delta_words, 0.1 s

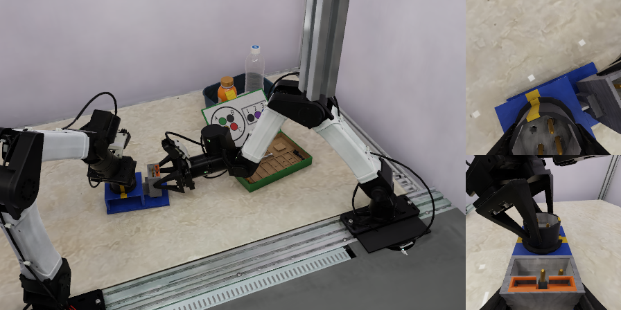R -204 846 920, -97 17 -19, -19 -1 98, 58. L -293 830 901, 11 86 49, 98 -1 -21, 56. Camera 909, 0 64 77, 100 1 0

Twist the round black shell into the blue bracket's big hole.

R right 0 tipaway 0 close 41 L right 3 down 1 near 2 cw 8 close 41
